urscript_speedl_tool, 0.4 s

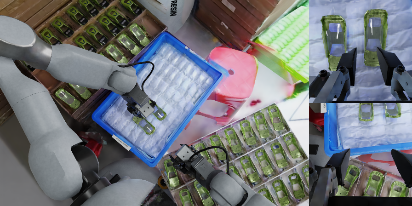R 85 1020 58, -42 81 42, 71 0 71, 60. L -44 1087 216, 21 95 -24, -71 -2 -71, 31. Camera 1244, 0 97 24, 100 0 0

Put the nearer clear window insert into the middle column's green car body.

speedl(in_tool([0.000, 0.000, 0.000, 0.00, 0.00, 0.00]), a=5) # right
rq_move(96) # right
speedl(in_tool([-0.001, -0.032, -0.019, -0.01, 0.00, 0.00]), a=5) # left
rq_move(177) # left
